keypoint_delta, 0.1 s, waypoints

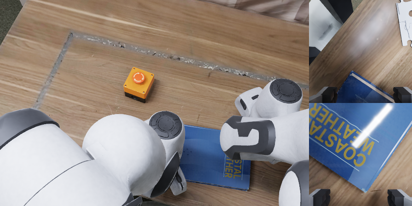R 284 987 381, 0 100 2, -41 -1 91, 69. L 26 986 299, 1 100 1, -41 -1 91, 68. Camera 1038, 0 90 44, 100 0 0

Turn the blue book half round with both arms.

R494493467479499484523501507 L502493530521502507475500484
